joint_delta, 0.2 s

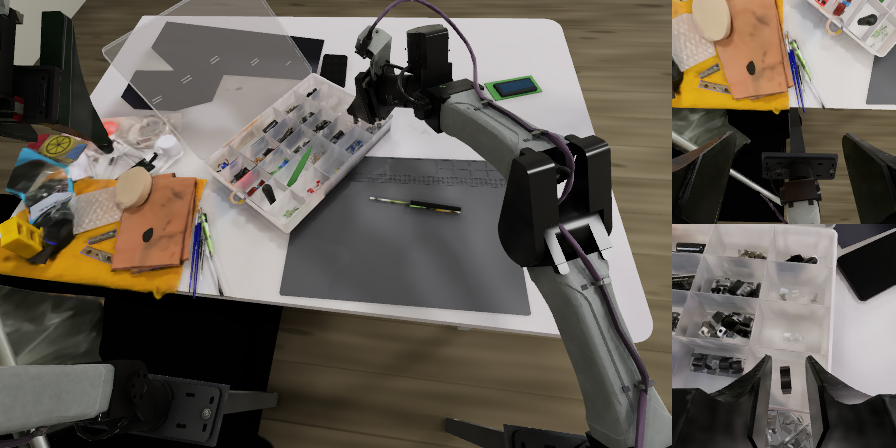R joints 24 161 140 -5 -37 -16, 600 60 56, 41 84 -35, 90 -45 -1, 28. L joints 12 85 110 -88 5 9, 271 353 308, 45 0 -89, 1 -100 1, 87. Camera 50 1 561, 45 11 -88, 12 -99 -7

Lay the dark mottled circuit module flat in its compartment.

R499498496496495496499
